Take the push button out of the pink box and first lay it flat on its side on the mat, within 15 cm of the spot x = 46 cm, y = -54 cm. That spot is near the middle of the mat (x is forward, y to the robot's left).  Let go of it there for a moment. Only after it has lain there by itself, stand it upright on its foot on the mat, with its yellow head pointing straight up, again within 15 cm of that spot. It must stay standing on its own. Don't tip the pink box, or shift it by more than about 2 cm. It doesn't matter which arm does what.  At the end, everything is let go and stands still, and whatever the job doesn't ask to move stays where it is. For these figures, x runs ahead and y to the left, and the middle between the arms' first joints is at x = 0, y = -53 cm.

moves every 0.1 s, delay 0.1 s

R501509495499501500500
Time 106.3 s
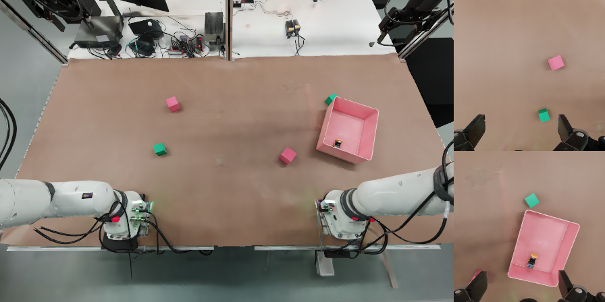C569 R649619400504599489600495492085e638565291 L381599388498600505600501508085e376562271

R502517489498502501500
R503529482496504501500
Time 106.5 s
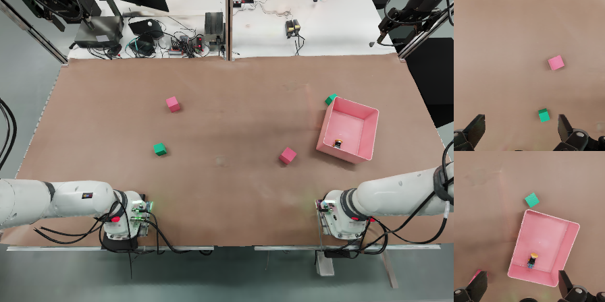C569 R649621399504599487600495492085e638565291 L381599388498600505600501508085e376562271

R505536477496505501500
R505539473496507502500
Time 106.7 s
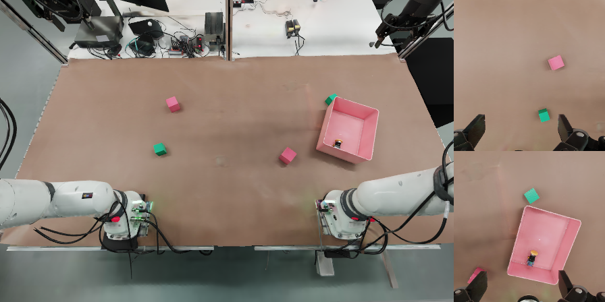C569 R650627397504599484599495491085e638565291 L381599388498600505600501508085e376562271

R505539470497507502500
R504537468498508502494
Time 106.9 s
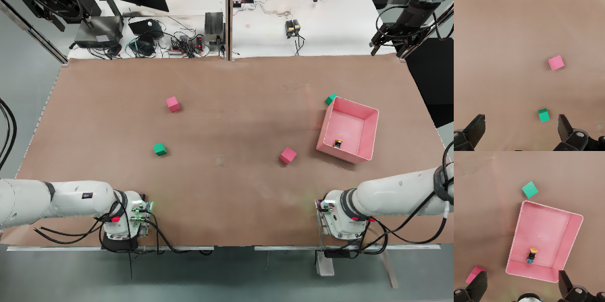C569 R651634394503598480599494489085e639565290 L381599388498600505600501508085e376562271

R502536467498508503494
R501535466498508503493
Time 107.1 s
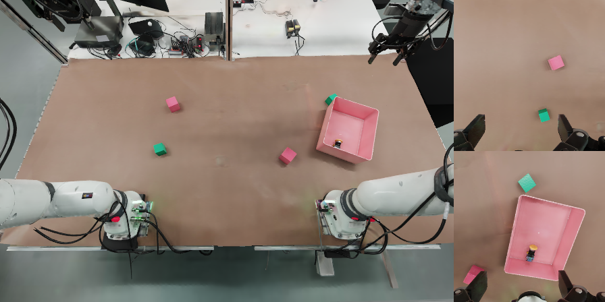C569 R652640391503597477599494486080e639565289 L381599388498600505600501508085e376562271

R500536467498508503500
R500536468498508504500
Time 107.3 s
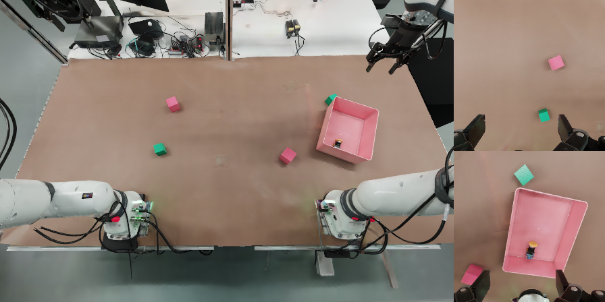C569 R654647385501597474598494483078e639564287 L381599388498600505600501508085e376562271

R499536469498508504500
R500536469498508504500
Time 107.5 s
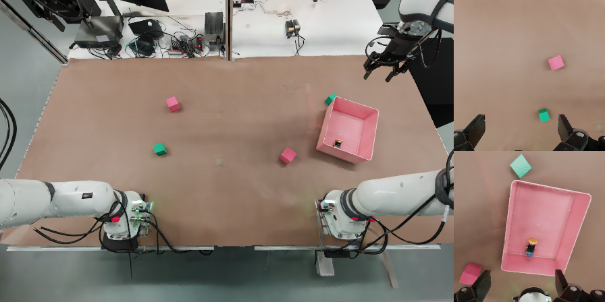C569 R654652382500596472598495481078e639564286 L381599388498600505600501508085e376562271

R500536469498508504500
R499536470498508504495
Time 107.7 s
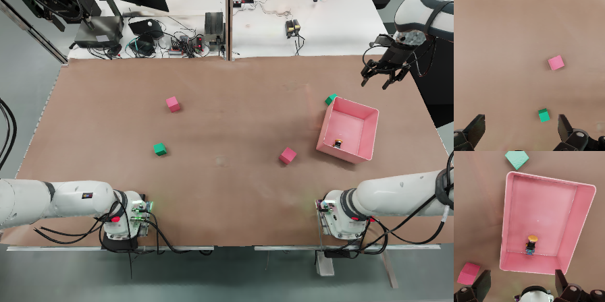C569 R655660378497595468597495478078e640564286 L381599388498600505600501508085e376562271

R499536470498509504495
R499535470499509504494
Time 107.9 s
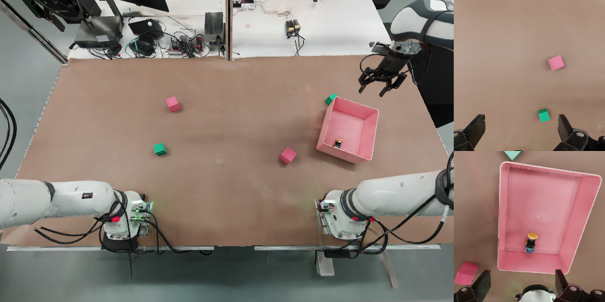C569 R656666374495594466597496475073e640564285 L381599388498600505600501508085e376562271

R499535471499509504500
R499535471499509504500
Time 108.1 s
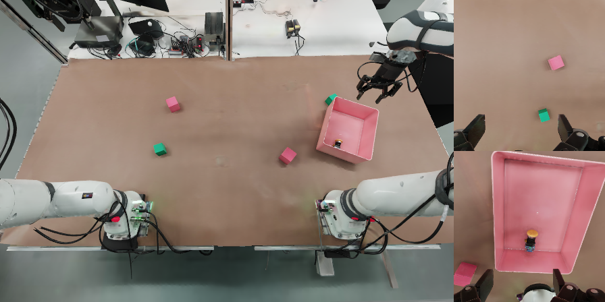C569 R656671371494593465596496473072e640564285 L381599388498600505600501508085e376562271

R499535472498508503500
R498536473498508503500
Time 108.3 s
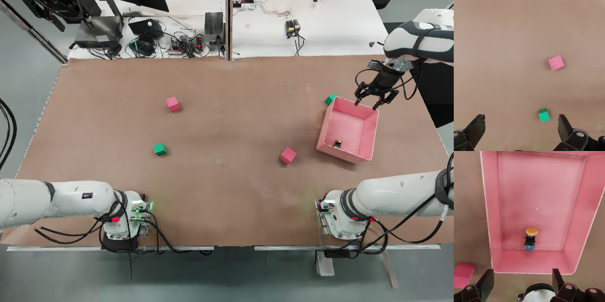C569 R657677366491592463596497471072e641564285 L381599388498600505600501508085e376562271

R498537475498508503500
R497539476498508503500
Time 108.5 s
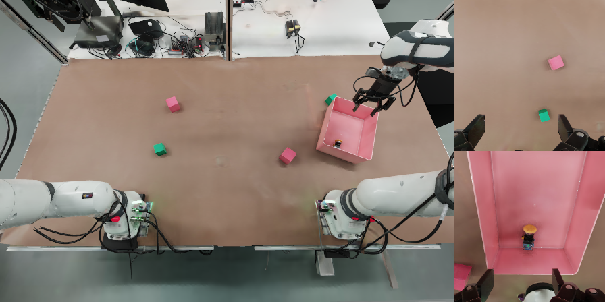C569 R657682362490592461595497468072e641564285 L381599388498600505600501508085e376562271

R497540477498508503500
R497542478498508503495
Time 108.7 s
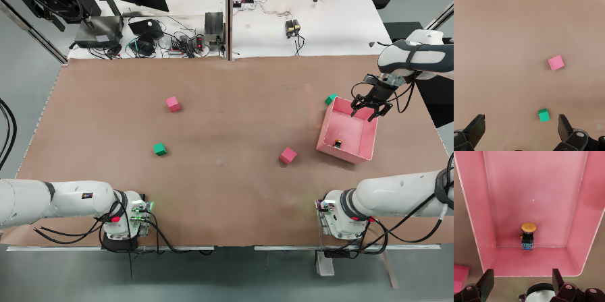C569 R657688358488591460594498466072e641564286 L381599388498600505600501508085e376562271

R496542479498508503495
R496530486499506503495
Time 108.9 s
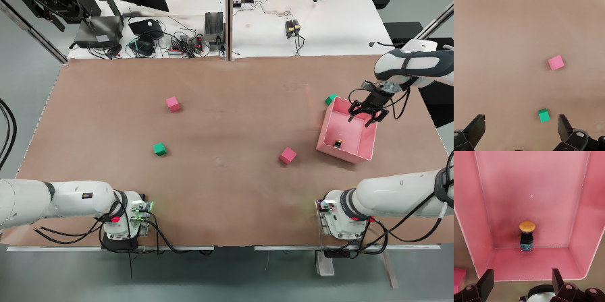C569 R657695354486590459593498464067e642565288 L381599388498600505600501508085e376562271

R496527488499506502500
R496524490500505502500
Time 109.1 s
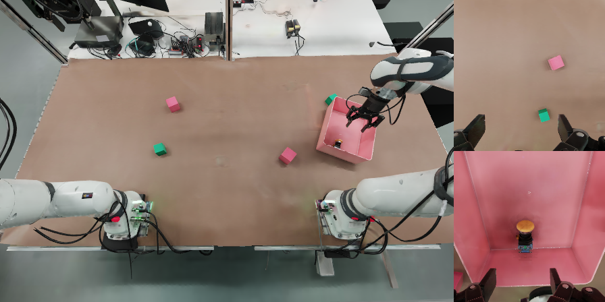C569 R657699352484589458592498462067e642565289 L381599388498600505600501508085e376562271

R496523491500505502500
R496519492500504502500
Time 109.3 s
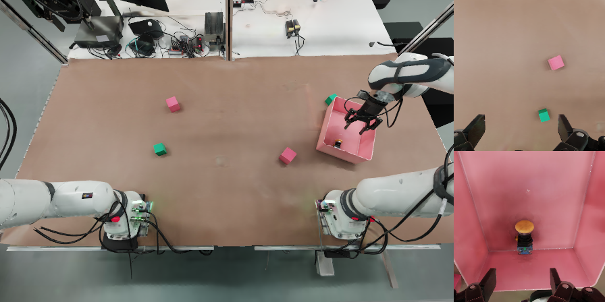C569 R656702350484589457592498461067e642565291 L381599388498600505600501508085e376562271

R496516494500504502500
R496514495501503502500
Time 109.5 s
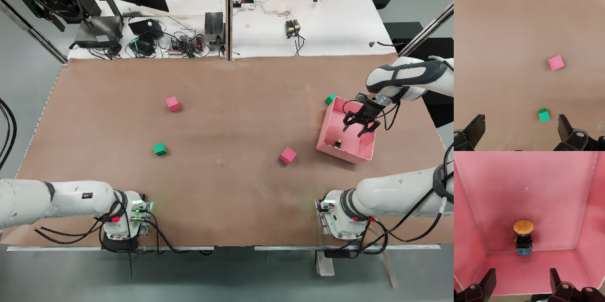C569 R656705349483588456592498460067e643566292 L381599388498600505600501508085e376562271

R496513496501503502500
R496512497501503502500
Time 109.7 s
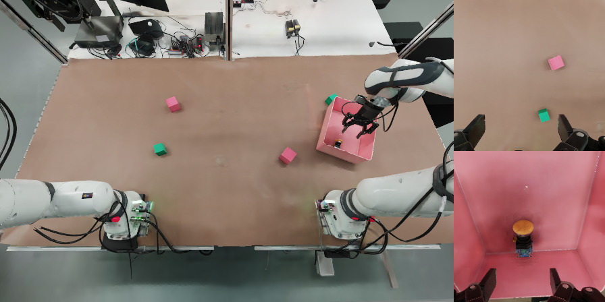C569 R656707348482588456591498460067e643566293 L381599388498600505600501508085e376562271

R497511497501503502500
R497511497501503502500
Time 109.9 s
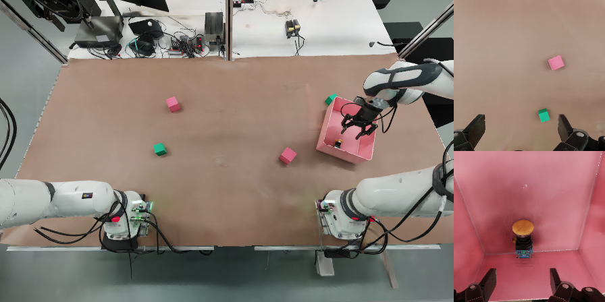C569 R655708347482588456591498459067e643566293 L381599388498600505600501508085e376562271

R497511497501502502500
R497509498502502502500
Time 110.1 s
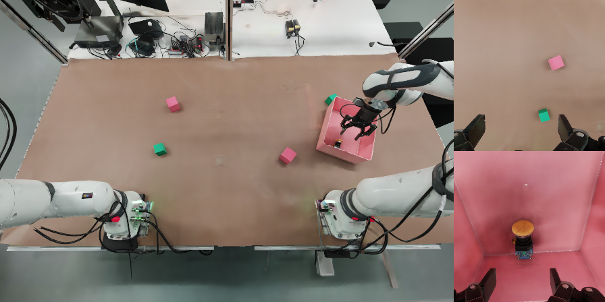C569 R655709347482588456591498459067e643567294 L381599388498600505600501508085e376562271

R498507499502502502500
R498504500502502502500
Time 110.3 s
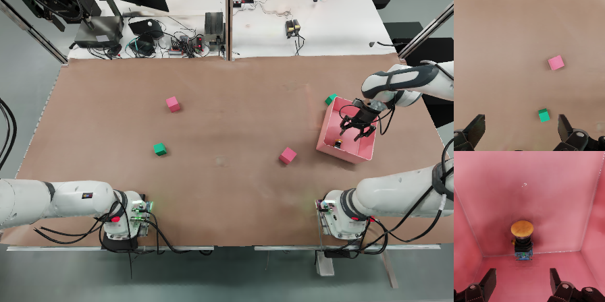C569 R655710346482588456591498458067e643567294 L381599388498600505600501508085e376562271

R498502501
R498502501
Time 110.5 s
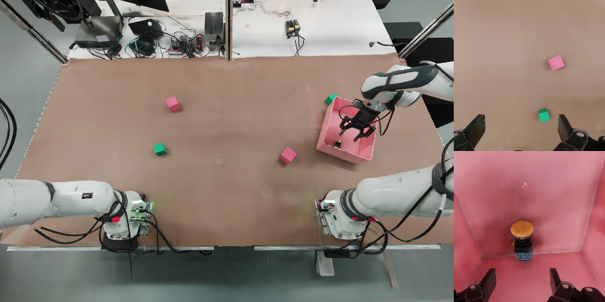C569 R655711346482588456591498458067e643567294 L381599388498600505600501508085e376562271

R498502501
hold
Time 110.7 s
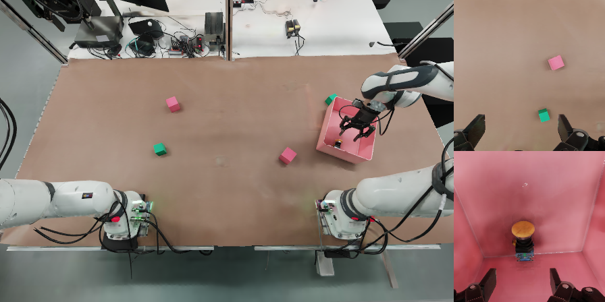C569 R654711347480588457591499457067e643567294 L381599388498600505600501508085e376562271

hold
hold
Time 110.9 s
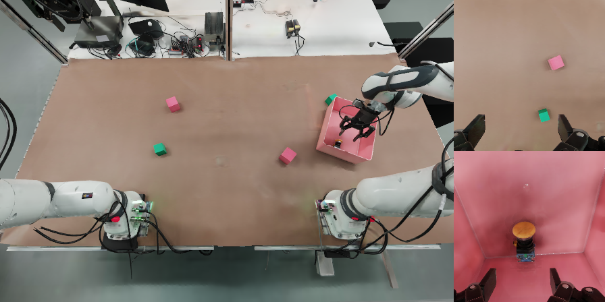C569 R654711347480588457590500457067e643567294 L381599388498600505600501508085e376562271

hold
hold
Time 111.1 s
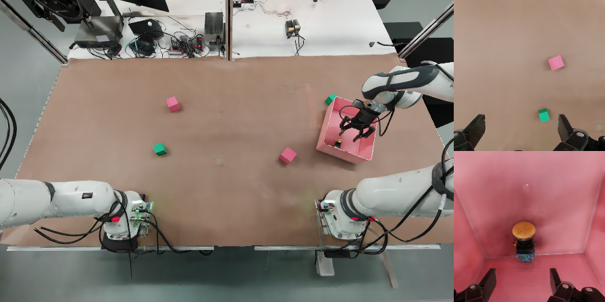C569 R654711346479588458590500457067e643567294 L381599388498600505600501508085e376562271

hold
R497510494
R494521488500499499500
